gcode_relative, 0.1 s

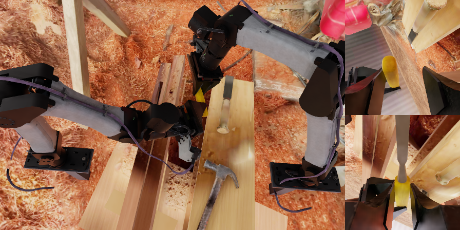R 216 -39 144, -9 31 -95, 23 -92 -32, 24. L 149 -43 128, 38 -82 -42, -11 41 -91, 55. Camera -193 19 781, 44 2 -90, 7 -100 1

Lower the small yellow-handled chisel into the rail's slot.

T1 G91 G1 X0.0 Y0.0 Z0.0 A0.0 B0.0 C0.0 S0.0
T2 G91 G1 X-0.3 Y-0.1 Z0.0 A0.0 B-0.1 C0.1 S55.0
